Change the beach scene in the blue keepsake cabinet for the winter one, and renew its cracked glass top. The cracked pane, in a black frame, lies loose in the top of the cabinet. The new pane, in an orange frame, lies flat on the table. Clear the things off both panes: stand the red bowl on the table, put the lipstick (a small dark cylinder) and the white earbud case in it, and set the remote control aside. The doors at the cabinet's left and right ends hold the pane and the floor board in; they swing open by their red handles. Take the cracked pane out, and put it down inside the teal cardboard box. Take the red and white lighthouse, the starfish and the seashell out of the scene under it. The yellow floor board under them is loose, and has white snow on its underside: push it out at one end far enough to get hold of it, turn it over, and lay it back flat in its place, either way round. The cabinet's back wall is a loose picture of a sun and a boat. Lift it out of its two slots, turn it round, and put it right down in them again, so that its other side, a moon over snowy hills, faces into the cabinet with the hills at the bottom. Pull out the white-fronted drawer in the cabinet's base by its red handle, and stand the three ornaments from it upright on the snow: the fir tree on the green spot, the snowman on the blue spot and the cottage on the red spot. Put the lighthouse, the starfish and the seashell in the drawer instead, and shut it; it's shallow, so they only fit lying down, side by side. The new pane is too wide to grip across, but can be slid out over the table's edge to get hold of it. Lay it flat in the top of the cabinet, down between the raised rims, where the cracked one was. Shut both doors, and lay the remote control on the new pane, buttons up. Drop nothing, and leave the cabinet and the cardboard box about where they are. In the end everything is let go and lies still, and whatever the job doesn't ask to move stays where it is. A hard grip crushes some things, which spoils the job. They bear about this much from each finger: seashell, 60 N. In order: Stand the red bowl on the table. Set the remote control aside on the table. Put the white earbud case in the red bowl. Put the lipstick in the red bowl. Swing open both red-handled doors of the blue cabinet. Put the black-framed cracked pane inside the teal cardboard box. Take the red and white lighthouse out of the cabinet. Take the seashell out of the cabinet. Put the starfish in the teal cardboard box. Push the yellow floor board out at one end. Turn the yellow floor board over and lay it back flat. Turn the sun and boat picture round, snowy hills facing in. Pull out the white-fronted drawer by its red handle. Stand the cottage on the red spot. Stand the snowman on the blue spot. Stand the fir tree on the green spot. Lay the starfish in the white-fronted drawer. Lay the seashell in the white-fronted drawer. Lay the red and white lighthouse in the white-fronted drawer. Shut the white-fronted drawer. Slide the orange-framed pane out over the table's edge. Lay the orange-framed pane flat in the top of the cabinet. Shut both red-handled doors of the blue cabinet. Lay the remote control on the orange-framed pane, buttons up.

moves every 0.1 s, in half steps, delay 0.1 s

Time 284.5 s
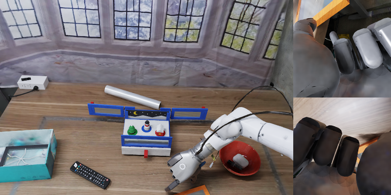C544 R539720365493597525595499531091e610622320 L520729323584501554499600500031e436662214

R509460522498528513500 L528496513
R516474524496534514500 L528498510
R516482521495534515500 L528498510
R519484521495534515500 L518498508501500499468
R521482521495536515500 L507498505501500499468
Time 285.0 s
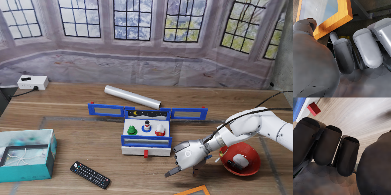C544 R540710371487596524599513502091e617620313 L527728326584500554500600500009e440665216

R526482523492536515500 L500500503500500500495
R526482520492534515500 L500498503500500500495
R528484523494534514500 L500498503501500499495
R533484522491534514500
R531482523489534515500
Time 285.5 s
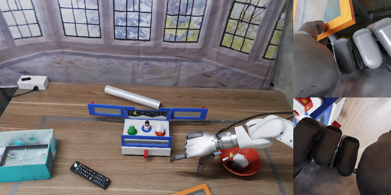C544 R545704377481595523593525473091e623620305 L527729326584500554500600500008e440665216

R534484526491536514500
R538484528491536514500
R535484525491534514500
R537482529491534514500
R537482529491534514500
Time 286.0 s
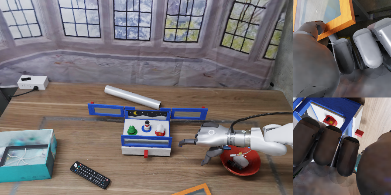C544 R553698384474594521575534444091e628620298 L527729326584500554500600500008e440665216

R534484526491530514500
R527488521494522511500
R523492520494518508500
R518496514497514505500
R515496511498510504500
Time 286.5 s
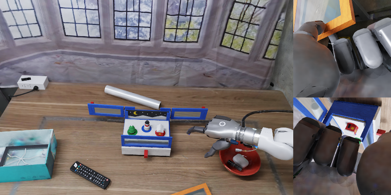C544 R559694391468592522557537427091e630619293 L527728326584500554500600500008e440665216

R512496508497510505500
R511494509497510503500
R514498509497508503500
R508494509498506504500
R511496509498508504500
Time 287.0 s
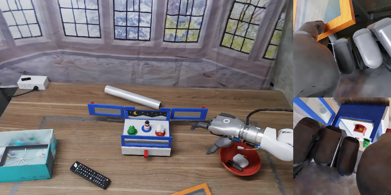C544 R562692394466591523549538422091e631618292 L527728326584500554500600500008e440665216

R507498505497506503500
R506502500
Re500510494
Re500510494
hold
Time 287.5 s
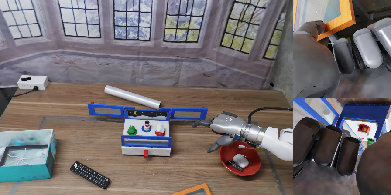C544 R563691395465591523547538420091e631619291 L527728326584500554500600500008e440665216

hold
hold
hold
hold
hold
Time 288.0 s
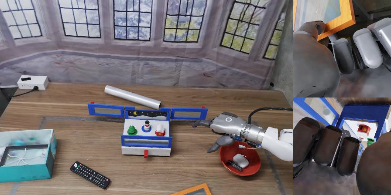C544 R563692394465591523546537420091e631619291 L527728326584500554500600500008e440665216

hold
L500482500
L499462499502500496495
L493440501504504489495
L486434502505506488495
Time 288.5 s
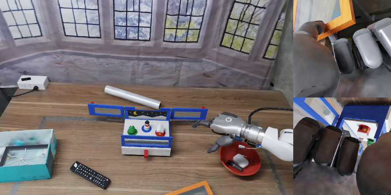C544 R563692394466591522546537420091e631620291 L527722326584496554504600501008e436664217

L458430522508516488495
L434428534509526484495
L410432553510530491495
L403436559510530496495
L416448556508526501495
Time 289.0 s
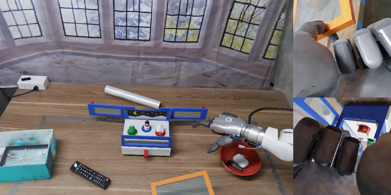C544 R563692394465591522547537420091e631620291 L515706331591482537518598502008e420661223

L426462552505520503495
L434470546503520503495
L457480530503512503495
L457484536502512506495
L454480535499518501495
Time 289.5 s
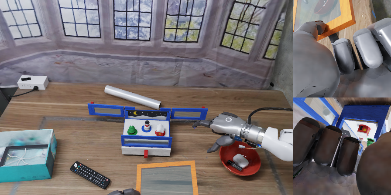C544 R563692394465591522547537420091e631620291 L500697340596481518519598500008e405657241

L437474553501518504495
L456482541502510506495
L461484540500508506495
L459484541497514505495
L447482558498516507495
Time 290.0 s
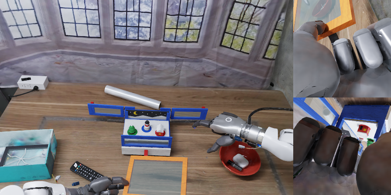C544 R563692394466591522547537420091e631620291 L489693350599484506516599497008e398652256

L466484543500508506495e477466561
L470486545498506507495e479464561
L467492548495510507495
L458488567497510508495
L474484549500504506495e489464557
